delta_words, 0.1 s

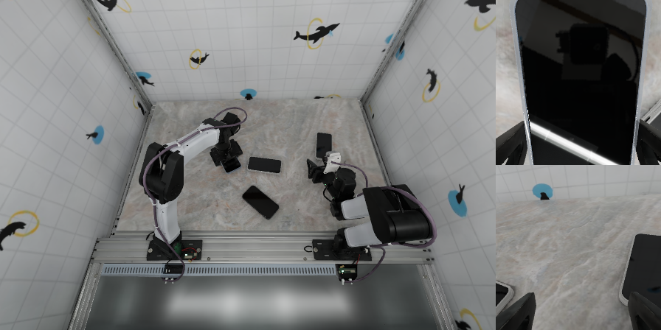R 249 764 451, -26 25 93, 96 14 23, 66. L -113 795 482, 4 99 12, 89 -9 44, 75. Camera 852, -3 87 49, 100 4 0

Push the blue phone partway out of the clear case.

R left 35 up 32 away 5 tipaway 4 ccw 9 tipleft 3 open 1 L right 4 up 33 near 14 tipnear 1 ccw 7 tipright 9 close 40
